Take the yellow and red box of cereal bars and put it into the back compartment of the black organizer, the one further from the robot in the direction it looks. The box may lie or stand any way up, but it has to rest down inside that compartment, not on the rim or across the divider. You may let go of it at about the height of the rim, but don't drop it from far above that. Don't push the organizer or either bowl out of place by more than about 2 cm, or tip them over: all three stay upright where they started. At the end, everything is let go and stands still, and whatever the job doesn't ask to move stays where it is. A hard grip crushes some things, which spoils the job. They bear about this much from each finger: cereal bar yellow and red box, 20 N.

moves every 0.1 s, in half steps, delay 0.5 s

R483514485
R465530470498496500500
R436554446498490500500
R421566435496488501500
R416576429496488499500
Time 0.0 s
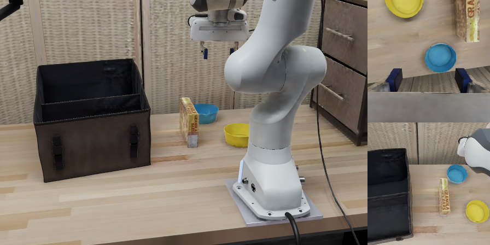C523 R532595611499600506600500501080e557491502

R422580437496488499500
R441574453498492500500
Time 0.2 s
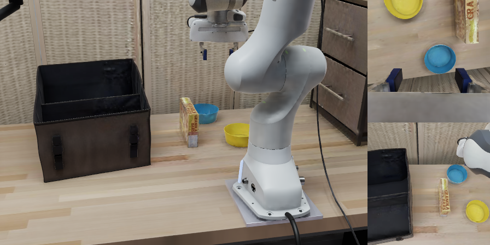C523 R530597609500600505600500502080e557491502

R454566465498494500500
R476548482
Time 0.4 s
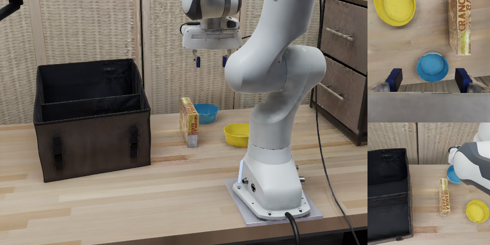C523 R523602603499600504600500506080e556491502

R486538491
R498518500
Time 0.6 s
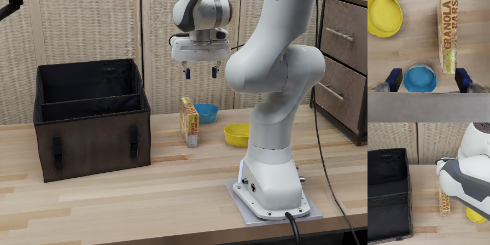C523 R514610596500600502599500511080e554491503

R500506500
hold
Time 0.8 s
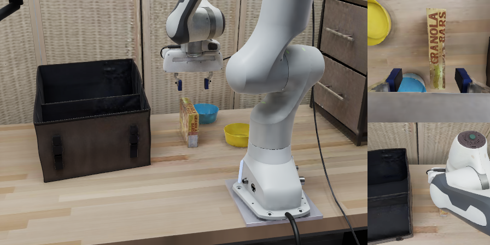C523 R509618591500600501599500514080e551491507

hold
hold
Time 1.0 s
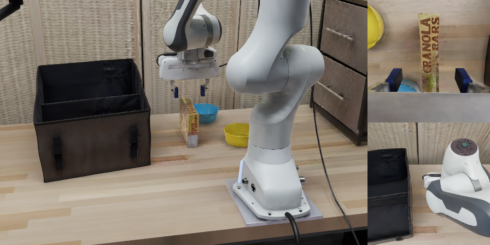C523 R506623589500600500599500515080e550492510

hold
R500518500
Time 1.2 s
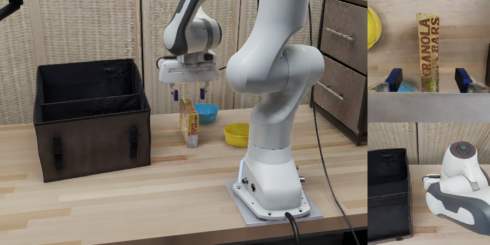C523 R506625589500600501599500515080e549492512

R500540500
R500556502
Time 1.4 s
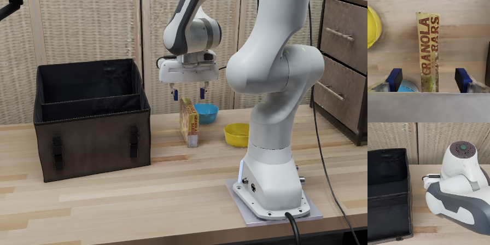C523 R506625589500600501599500515080e549492512

R501554504
R501536504500502502460
R498526502500502500460
R498514502500500500460
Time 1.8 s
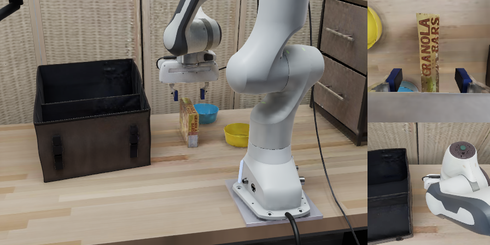C523 R506626588500600500599500515080e548493513

R499506504500500500479
R499500504500500502492
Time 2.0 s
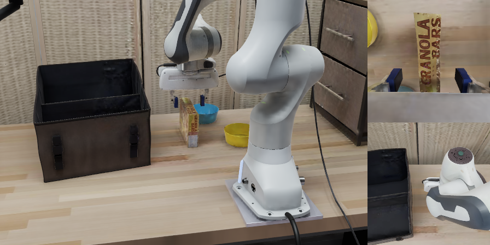C523 R506632588500600500599500515080e547494518

hold
hold
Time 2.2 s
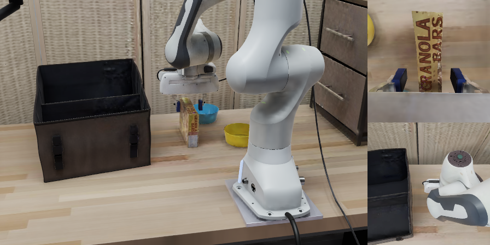C523 R506635588500600500599500514056e545495521

hold
R500480500
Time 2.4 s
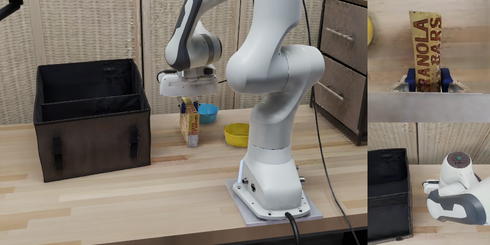C523 R506636588500600500599500514031e545495523

R500458500
R502416498500502498500
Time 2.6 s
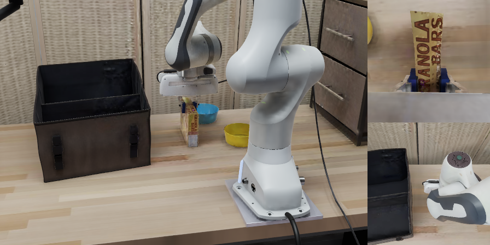C523 R506636589500600500599500514027e545495523

R501392496500504498500
R497376496500516500500
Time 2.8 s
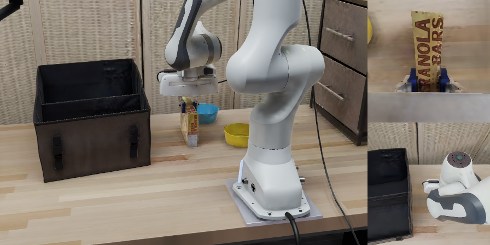C523 R506636589500600500599500514027e545495523

R493374497498528500500
R481376496498534500500
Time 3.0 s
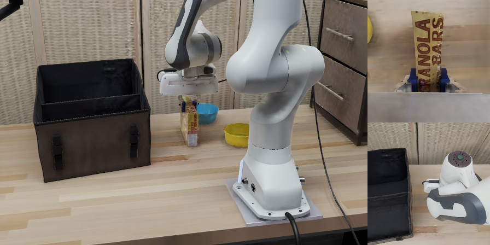C523 R506634589499600501599501514027e546495521

R467376497498538498500
R443386493498542498500
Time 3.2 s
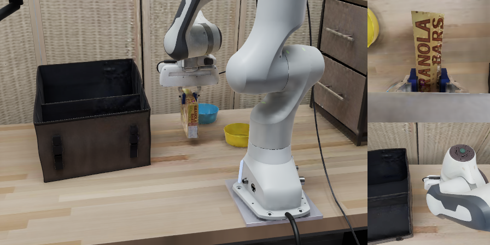C523 R506625589500600501599500513027e549492513

R429396494498542498500
R411414494500540500500
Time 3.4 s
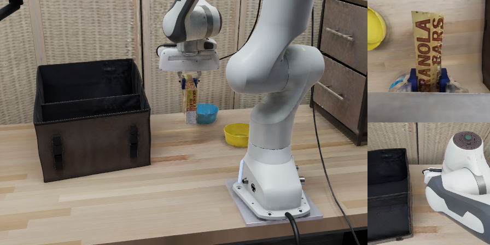C523 R506612589499600501600500506027e553491502

R401424494500540498500
R391442494498536498500
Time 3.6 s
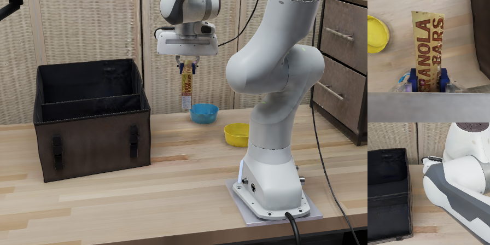C523 R504599589499600501600501492027e555491494

R387452497498532498500
R416468499500520500500
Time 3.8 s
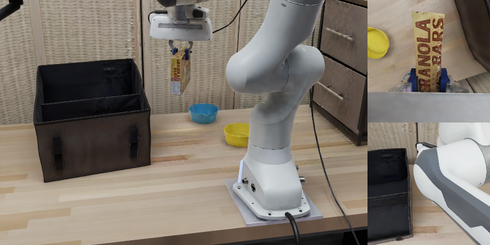C523 R497587588500600501597501476027e556491491

R442478498500510498500
R480490500
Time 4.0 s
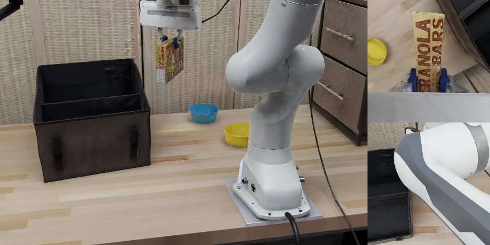C523 R488578587500600501592501462027e554491491

R492496502
hold
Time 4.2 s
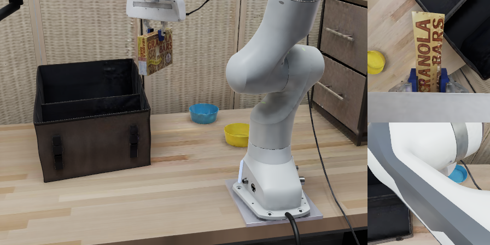C523 R477572586500600501587501450027e551491495

hold
hold
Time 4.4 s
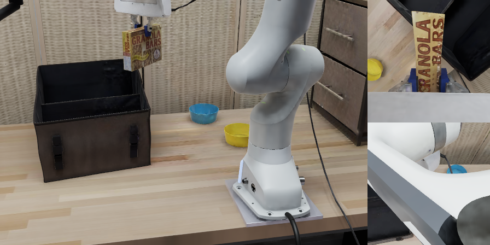C523 R468569586500600501584501445027e549491499

R475500499500506500500
R449500498500510500500
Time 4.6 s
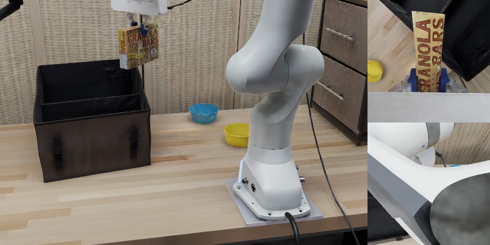C523 R466568586500600500583500444027e548491500

R403504495500518500500
R381508496500528500500
R375530497500532500500
R383550498500536498500
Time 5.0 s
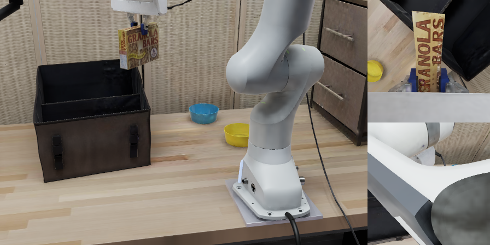C523 R466568586500600500582500443027e548491500

R408584501500532498500
R424602499502528500500
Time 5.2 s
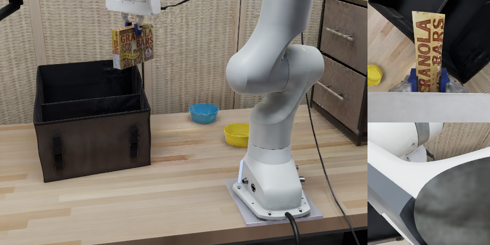C523 R459568585500600500579500439027e546492504

R460612502502516500500
R480610502
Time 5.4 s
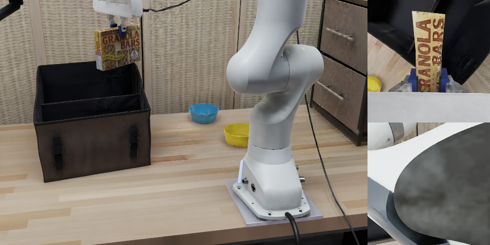C523 R446569584500600500572501431027e541494512

R495590503
R496576503
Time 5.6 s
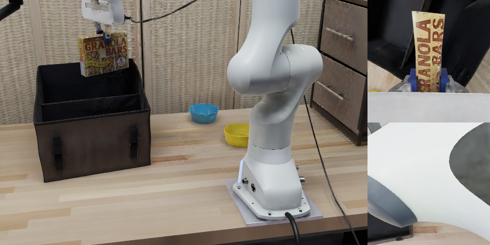C523 R435576584500600500562500422027e535497520

R498550500e479508496
R500536500e479504488
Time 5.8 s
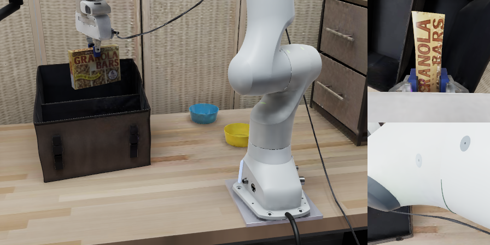C523 R429588583501600500555500417027e530501526

R498514498
hold
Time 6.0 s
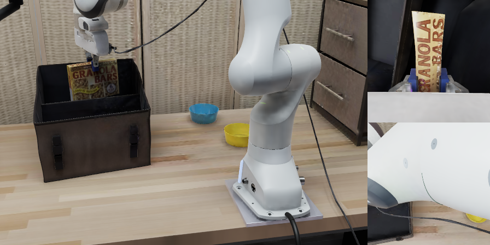C523 R427599584501600500555499416027e527504530

R503496504
hold
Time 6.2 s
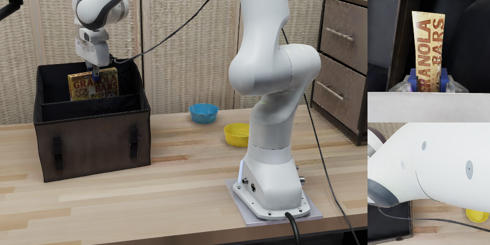C523 R427606584501600500555500416027e525505532

hold
hold
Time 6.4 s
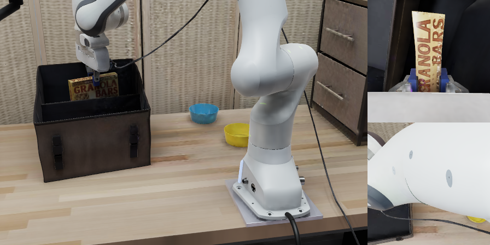C523 R427609584501600500555500416027e523506531

R500500498500502500540
R500498500500502500540
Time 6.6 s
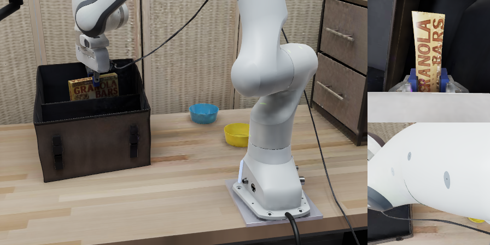C523 R427609584501600500555500416027e523506531

R500476500500500500539
R500452500500500500520
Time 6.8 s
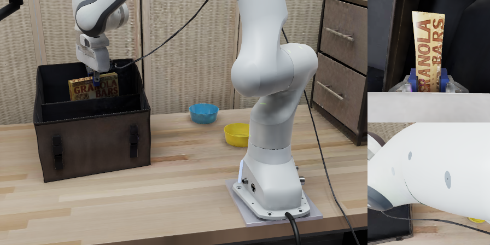C523 R427609584501600501555500416027e523506531

R502414500500500500508
R502396498e517476462
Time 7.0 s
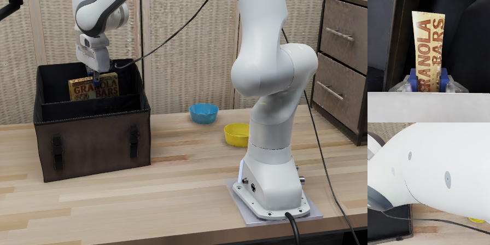C523 R427609584501600500554500416034e523506531

R502414500e510484467
R500442498
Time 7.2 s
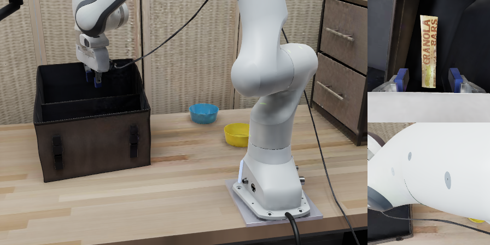C523 R427609584501600501554500416066e523505530

R498484502
R501498504
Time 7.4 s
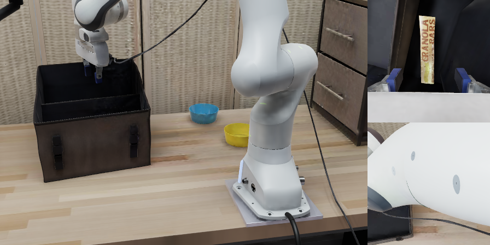C523 R427602584501600501554501416079e524504528

hold
hold
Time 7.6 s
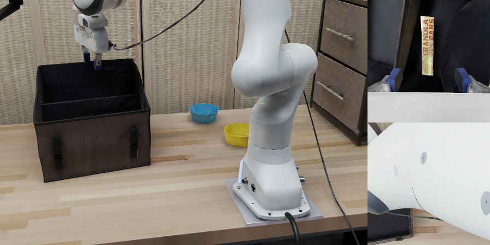C523 R427591584500600501554501416079e526502525

hold
hold
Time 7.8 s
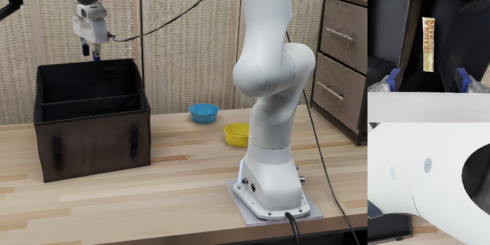C523 R427587583501600501554501416079e527501523

hold
hold
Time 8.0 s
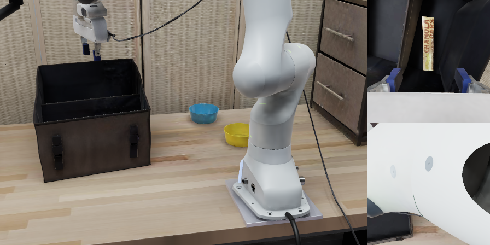C523 R427586584501600501554500416079e527501523

hold
hold
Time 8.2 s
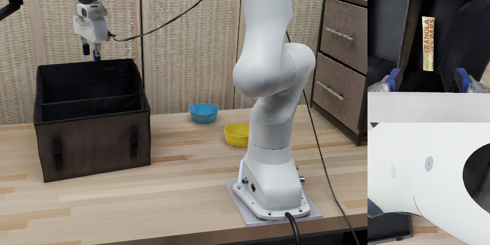C523 R427586584501600501554500416079e527501523

hold
hold
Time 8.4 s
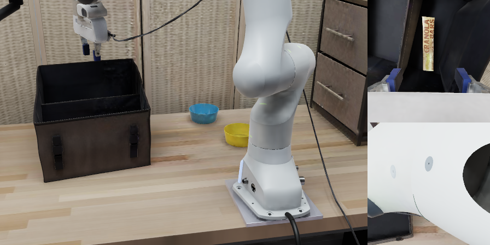C523 R427586584501600501554500416079e527501523

hold
hold
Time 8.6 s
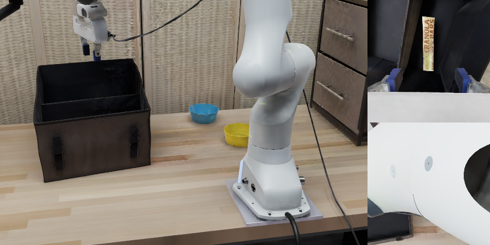C523 R427587584501600501554500416079e527501523

hold
hold
